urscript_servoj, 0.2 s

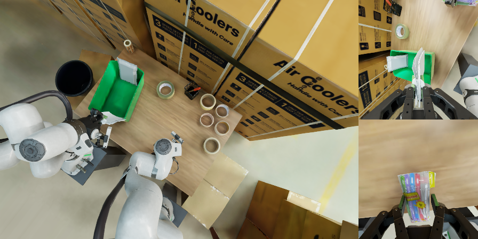R joints 11 -7 21 -165 14 154 27, 282 -137 62, -10 2 -100, -11 -99 -1, 57. L joints -40 -65 -6 -161 18 112 30, 263 151 376, 46 8 -88, -85 -23 -47, 9. Camera 329 -215 1201, 15 10 -98, 57 -82 0
servoj([0.1861, -0.1224, 0.3630, -2.8809, 0.2429, 2.6823, 0.4713]) # right
rq_move(85) # right
servoj([-0.7003, -1.1372, -0.0978, -2.8028, 0.3192, 1.9551, 0.5227]) # left
rq_move(228) # left

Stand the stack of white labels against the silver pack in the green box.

servoj([0.2802, -0.0458, 0.4862, -2.8233, 0.2523, 2.7060, 0.6890]) # right
rq_move(205) # right
servoj([-0.6515, -0.8646, 0.2278, -2.5676, 0.3060, 1.8670, 0.7992]) # left
rq_move(254) # left
